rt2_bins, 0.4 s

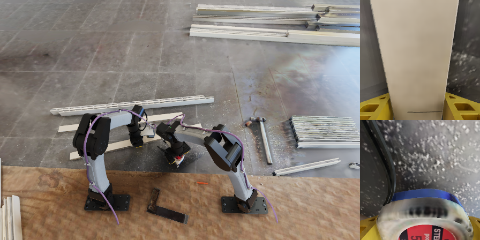R 228 -9 23, -4 -4 -100, 62 -78 1, 70. L 332 221 -4, -1 0 -100, -96 -27 0, 40. Camera -156 -41 910, 57 3 -82, 2 -100 -2

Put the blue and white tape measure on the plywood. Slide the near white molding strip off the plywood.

0 128 128 128 128 128 128 175 128 128 127 128 128 128 255
